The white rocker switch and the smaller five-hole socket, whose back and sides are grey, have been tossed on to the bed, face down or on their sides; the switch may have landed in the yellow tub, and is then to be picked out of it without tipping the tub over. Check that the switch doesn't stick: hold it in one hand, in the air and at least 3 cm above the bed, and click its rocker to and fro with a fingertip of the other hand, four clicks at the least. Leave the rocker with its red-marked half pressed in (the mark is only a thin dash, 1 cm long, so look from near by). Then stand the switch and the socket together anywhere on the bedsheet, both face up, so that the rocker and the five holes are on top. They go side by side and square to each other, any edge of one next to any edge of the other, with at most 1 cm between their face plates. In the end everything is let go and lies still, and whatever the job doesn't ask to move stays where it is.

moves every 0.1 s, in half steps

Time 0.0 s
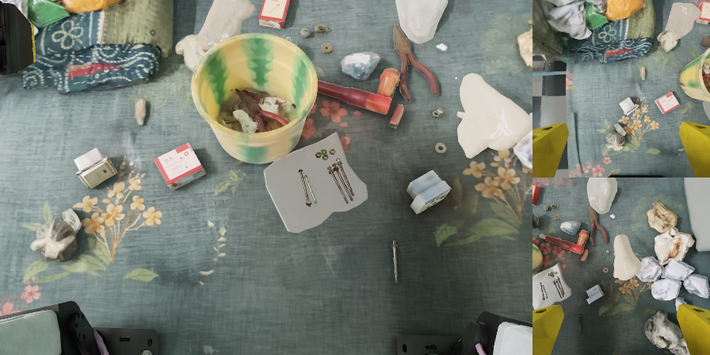C568 R576595322504587549600497499095 L423597329500588547600501499095

L501530503489492499466
L501560503480484496466
L501562503478482495482
L498570504473478494500
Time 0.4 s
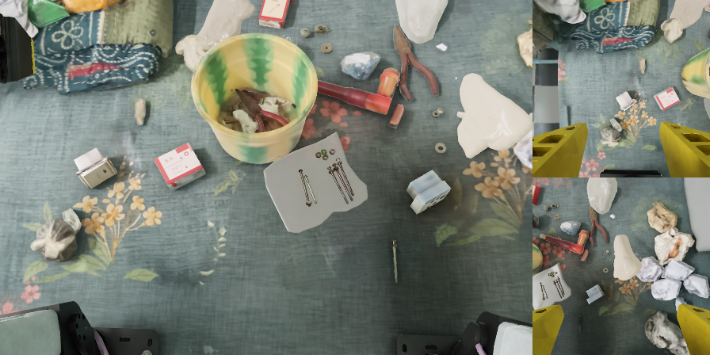C568 R576595322504587549600497499095 L424605329500592539600498503061

L497572505474474497500
L498560504479478497500
L498568504474474497500
L496572503474472497500
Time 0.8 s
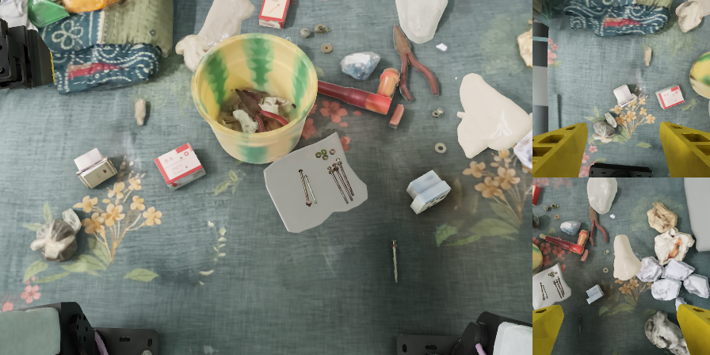C568 R576595322504587549600497499095 L424615330499596527599497514061

L497560501478476499500
L498568499474476497500
L497572501472474496500
L498562499476478498500
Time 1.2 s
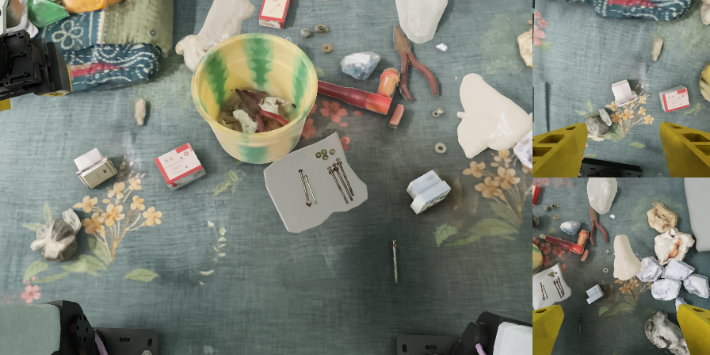C568 R576595322504587549600497499095 L424626331499599514597497525061

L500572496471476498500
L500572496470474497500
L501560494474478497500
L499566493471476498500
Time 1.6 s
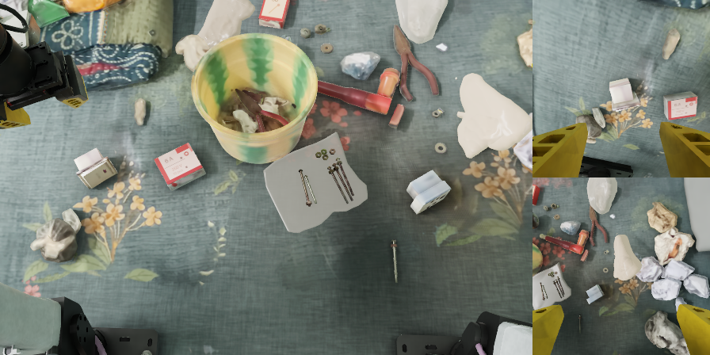C568 R576595322504587549600497499095 L424637332501600502594499534061

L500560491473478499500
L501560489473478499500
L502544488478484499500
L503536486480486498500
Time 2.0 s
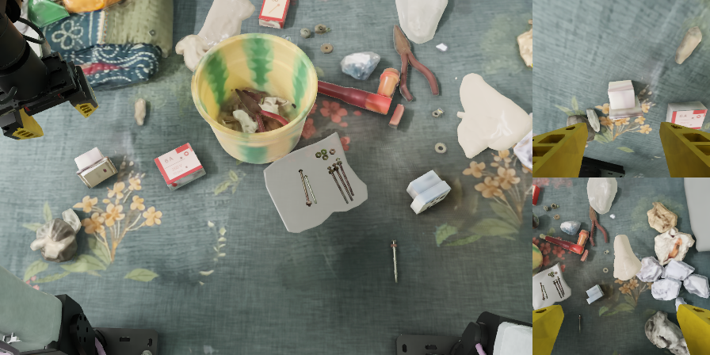C568 R576595322504587549600497499095 L424645332502600493591501542061

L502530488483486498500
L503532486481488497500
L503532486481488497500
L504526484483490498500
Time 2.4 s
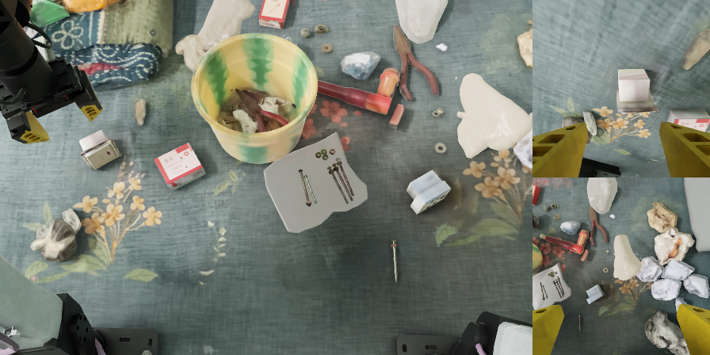C568 R576595322504587549600497499095 L424649333503599488589503546061

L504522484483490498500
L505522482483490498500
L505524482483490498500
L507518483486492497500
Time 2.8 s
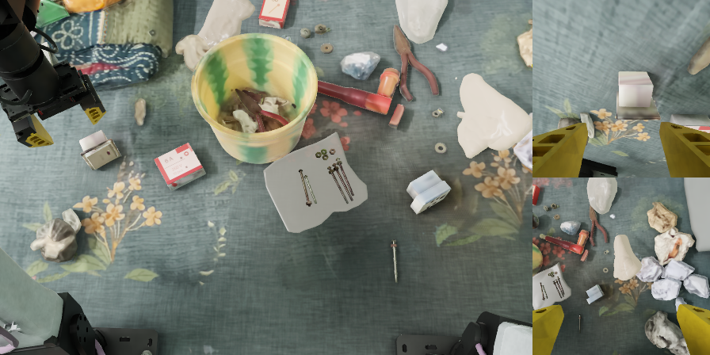C568 R576595322504587549600497499095 L424652333503599485587505549061

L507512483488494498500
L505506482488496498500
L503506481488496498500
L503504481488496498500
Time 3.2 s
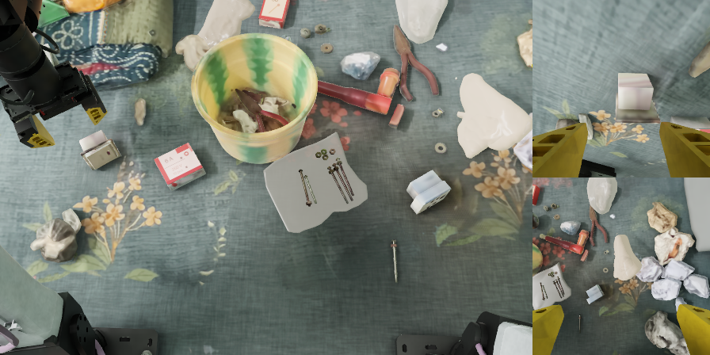C568 R576595322504587549600497499095 L424653333504599484587505550061

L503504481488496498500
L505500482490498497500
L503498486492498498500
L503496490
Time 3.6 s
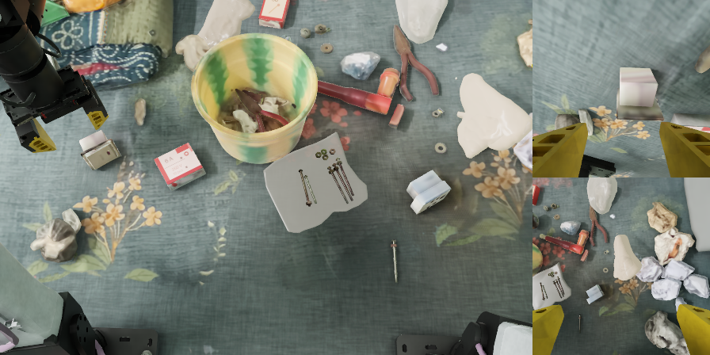C568 R576595322504587549600497499095 L424654331505598480586506550061

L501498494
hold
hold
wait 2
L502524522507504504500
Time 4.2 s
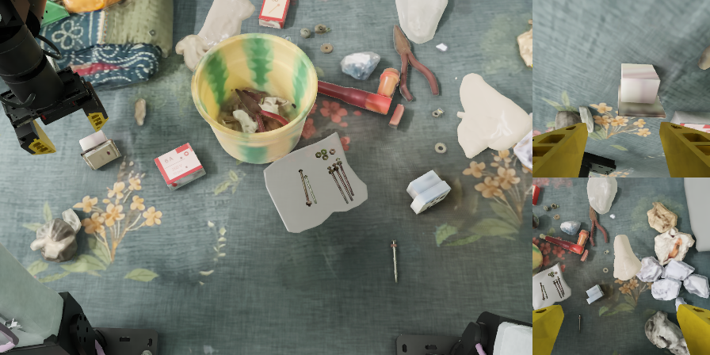C568 R576595322504587549600497499095 L424654330505598479586507551061

L505544537511506509500
L506558547515508510500
L506548535513506509500
L496544523511504509500
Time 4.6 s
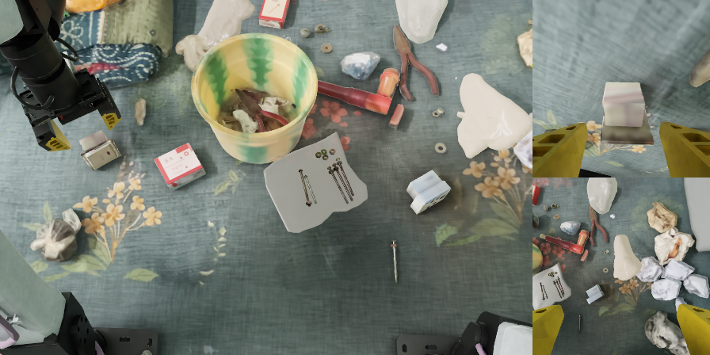C568 R576595322504587549600497499095 L427660335503598483587506548061

L490540515510502508500
L491542509505500507500
L492536507503500506500
L492532507503500506500
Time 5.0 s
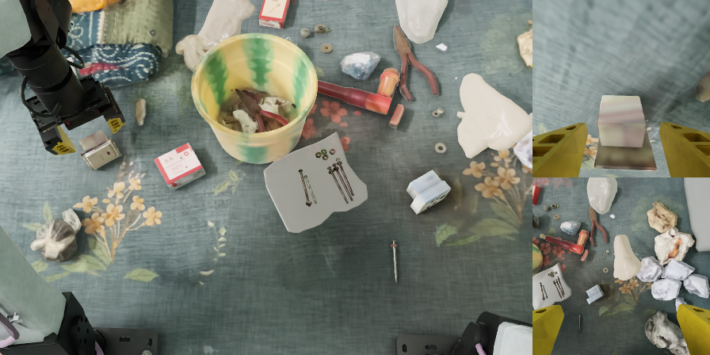C568 R576595322504587549600497499095 L426665335503599484587505548061

L491528504503502506500
L492528502503502506500
L493530501502502505500
L493530501502502505500
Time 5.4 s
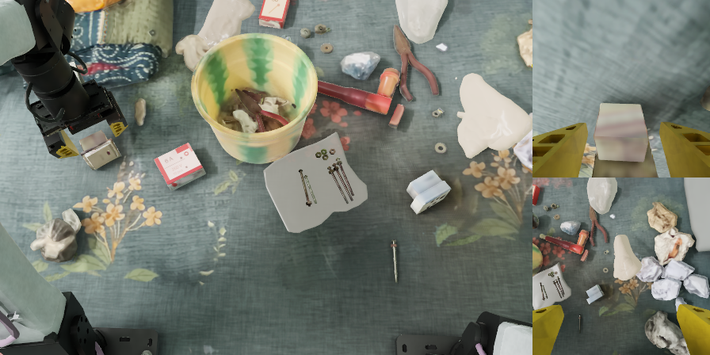C568 R576595322504587549600497499095 L426668335503599485587505549061

L493528501502502505500
L493520501502502505500
L492514502502502505500
L492512502502502505500
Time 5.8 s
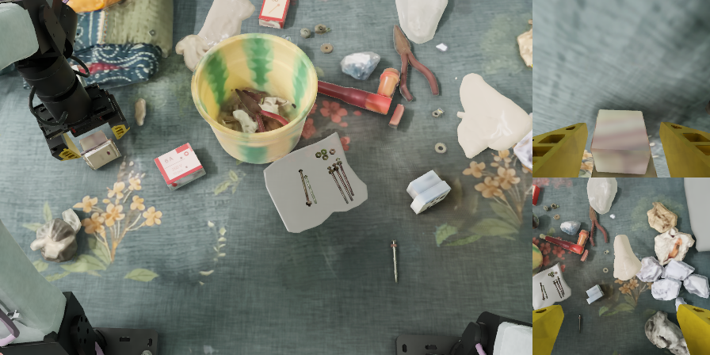C568 R576595322504587549600497499095 L426670335503599485587505549061

L493510501
L493510501
L491510500
L494508499
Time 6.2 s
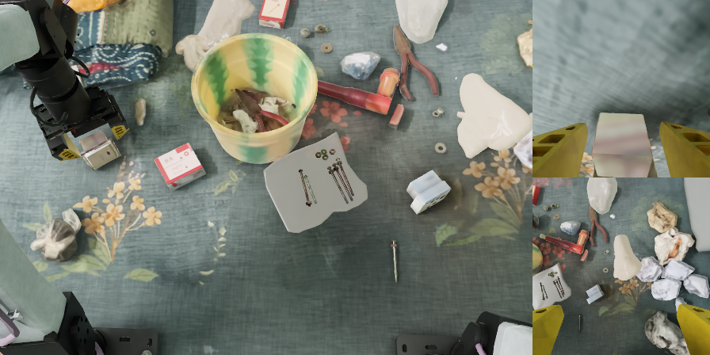C568 R576595322504587549600497499095 L426670336501599485587506548061

L496506500
hold
hold
hold
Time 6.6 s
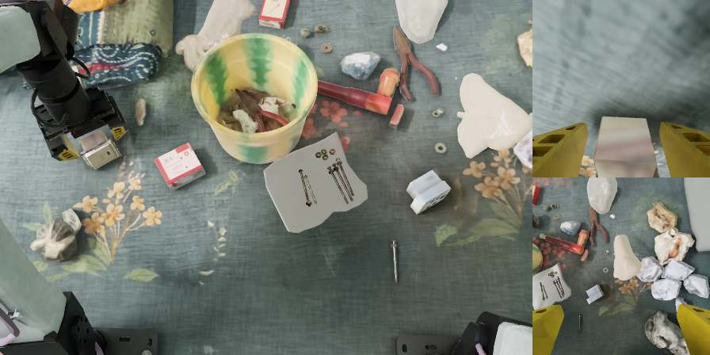C568 R576595322504587549600497499095 L425671336500599486587507548061

hold
hold
R474504502500500509460 L501500498500500500461
R451506503500502516460 L501500498500500500461
R430510503500504525460 L501500498500500500480
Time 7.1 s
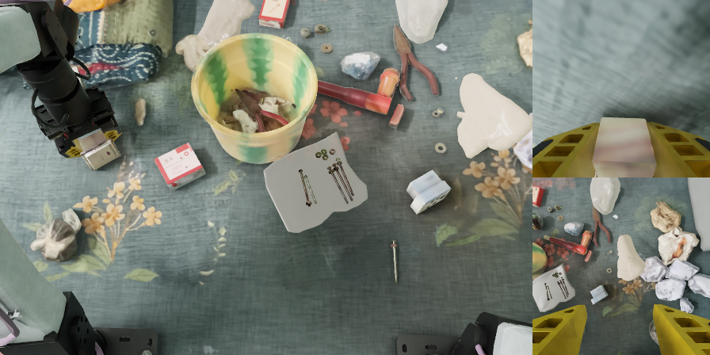C568 R573596322501587549600500498051 L425671336500599485587507548038

R420512504500504530460 L501500498500500500485
R427510503501506530460 L503470499501500498485
R435506503503506527473 L505440498501498498485
R440504501503506524491 L507410499
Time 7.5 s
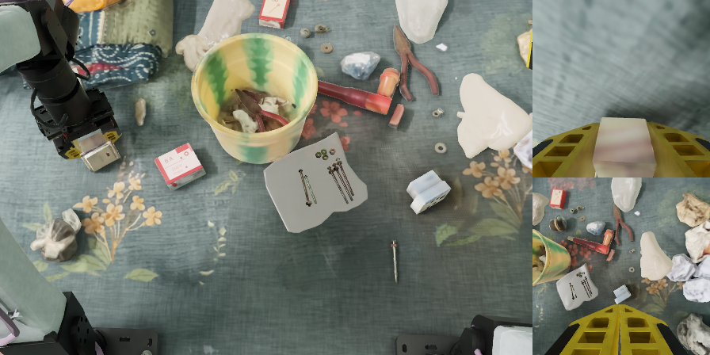C568 R562598323492587548599511497000 L425669335500599483587508548038

R456500501503504520500 L506414506
R458500502503504520500 L524408506508494493490
R455504503503504520500 L541410500507490488490
R444506501502502522500 L557404500506486481490
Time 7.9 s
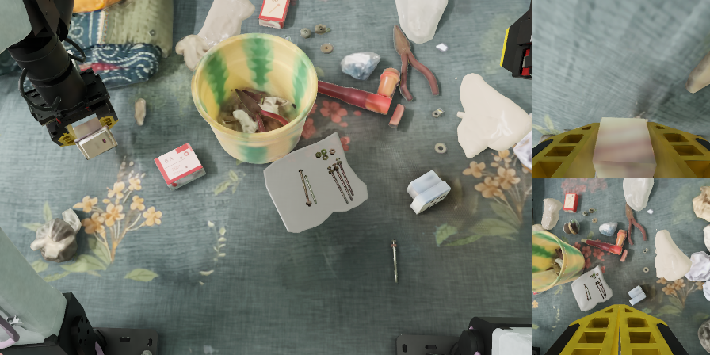C568 R556598323486586549598519495000 L428659336501599485587506548038

R456502501502500517500 L546420503507486483490
R458500502502502517500 L550422500508482482490
R455500503502502517500 L559422496507480479490
R446504502502502522500 L573412499507478474490
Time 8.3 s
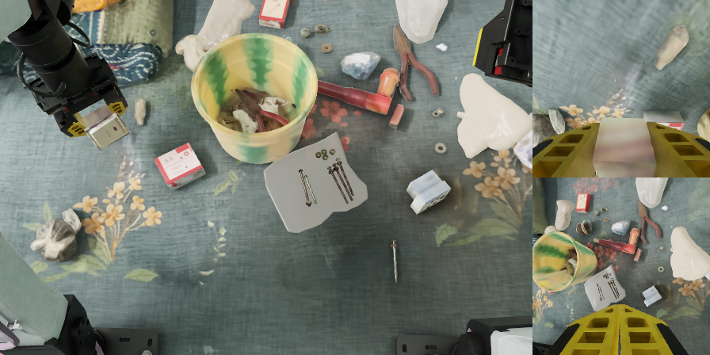C568 R550599324480585549596526494000 L436652336509599486585500553038

R459502500502502517500 L558422502510482478490
R458500502502502517500 L560422503508480477490
R455500503504502518500 L566424500506480473490
R446502502502502522500 L579418502505478471490
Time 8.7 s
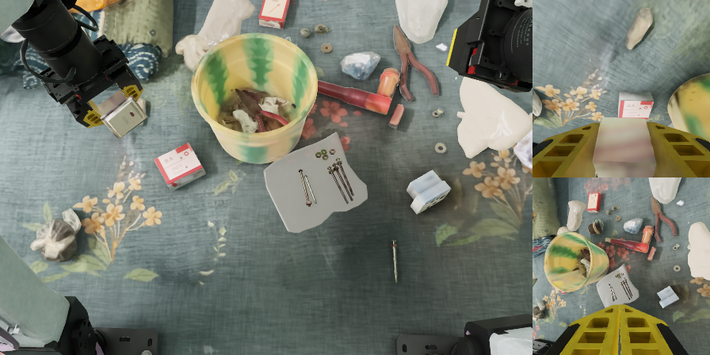C568 R544600324474583549594533493000 L444644337518598489581492559038

R459502500502502517500 L565428502506482476490
R457498504504502518500 L569430499504480472490
R454498504503502520500 L573428499503478470490
R446500502504502523500 L586422502500478466490
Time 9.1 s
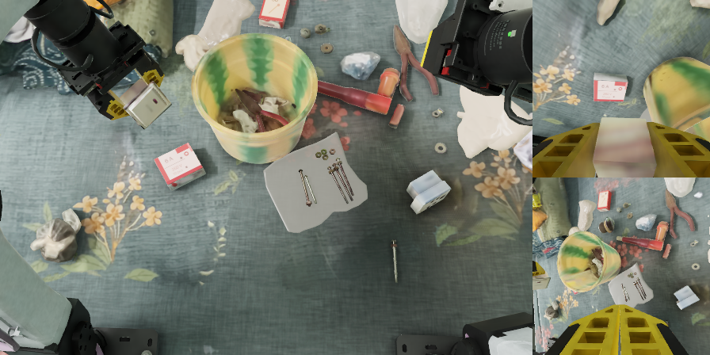C568 R538601324469581549591540492000 L454639337528596490575485564038

R460498503504502518500 L570432502502482471490
R458498502504502518500 L572434501500482468490
R454496504504502518500 L578436500496482466490
R445498504505500521500 L591430500495480463490
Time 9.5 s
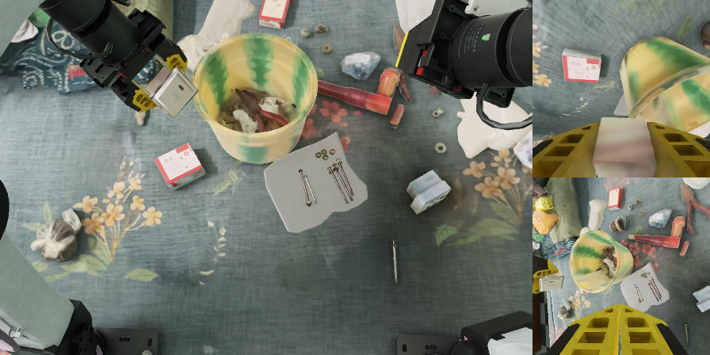C568 R531602325463579550588547491000 L465633337539592491569478569038

R441500504504502523500 L604432502492482461490
R440500506503502524500 L605438503488482459490
R443496505504502525500 L599446507486482458490
R443494508504504525500 L600458509482482458490
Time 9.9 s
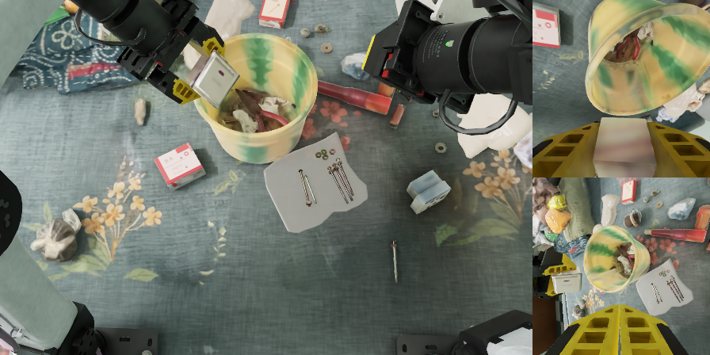C568 R523604325457575550583554490000 L479628337552585489561472574038

R443496508505504523500 L599466511479484459490
R445494509505502523500 L595468514483486461490
R459492507506502519500 L571468512488490468490
R471494511504502514500 L559466512490492472490
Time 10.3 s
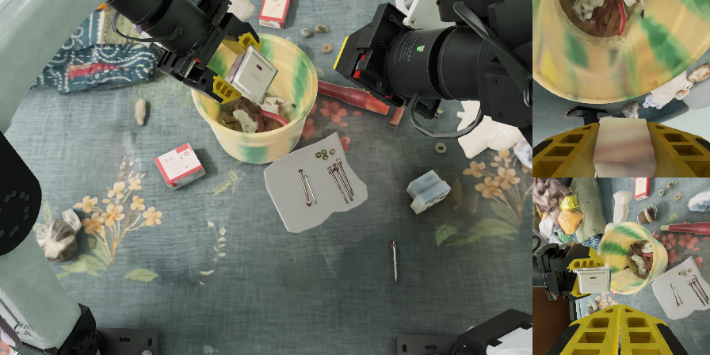C568 R516605326451571551578561489000 L491628337562577484554473579038

R474498511504502509500 L553470511490492472490
R474506511503500506500 L553472511491494475490
R476512510 L550474509491494475490
R482514513 L544474508492496477490
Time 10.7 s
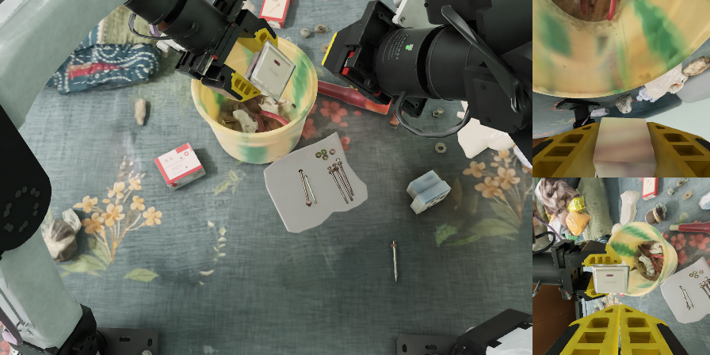C568 R513604327449569552576564490000 L497627337567572482551473582038

R484514512501500503500 L537474507494496478490
R485512510 L535476508493496480490
R486512508 L534476505494498481490
R484512509 L534478505494498481490
